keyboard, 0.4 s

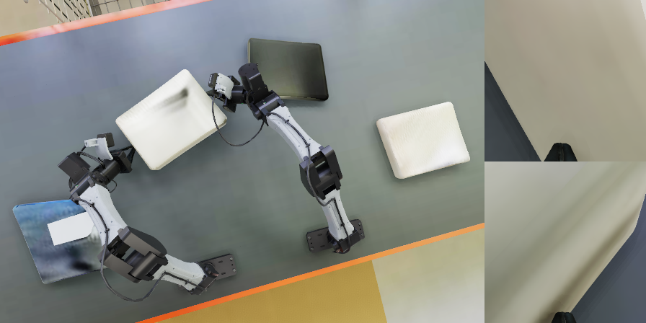R -10 1059 235, -85 52 12, 19 8 98, 0. L -258 1059 56, 46 63 63, 79 -61 4, 0. Camera 1106, 9 100 1, 100 -9 0

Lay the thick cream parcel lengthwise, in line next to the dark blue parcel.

R> d11 r21 w8 k1 e2 l2 L> a2 r30 s2
